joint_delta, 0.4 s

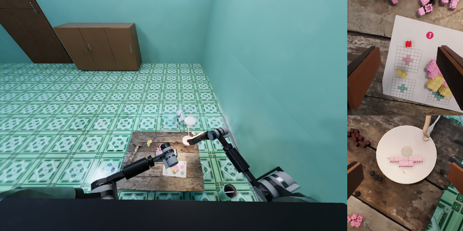R joints 128 -89 -119 -62 21 65 -6, 660 -146 103, 45 26 -86, 50 -86 0, 74. L joints -103 -110 151 -68 5 89 -74, 494 53 66, 14 3 -99, 18 -98 0, 47. Torso joints 372. Base. Camera 133 0 940, 69 0 -73, 1 -100 0

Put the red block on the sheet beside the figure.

R500500500500500500500501 L495498501468496539502527 B500500500
